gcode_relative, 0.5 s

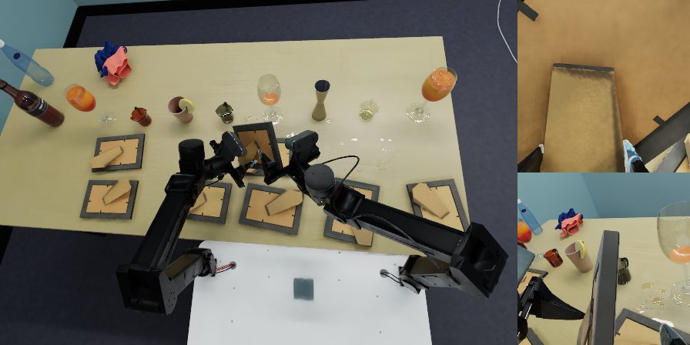R 300 77 241, 73 67 -14, 56 -71 -43, 88. L 317 168 146, 51 -68 -53, -81 -59 -3, 52. Camera -14 11 943, 33 14 -93, 5 -99 -13

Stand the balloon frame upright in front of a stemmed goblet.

T1 G91 G1 X9.1 Y11.9 Z-7.5
T2 G91 G1 X0.8 Y0.2 Z-0.4 A-0.2 B-0.5 C-0.2 S10.6
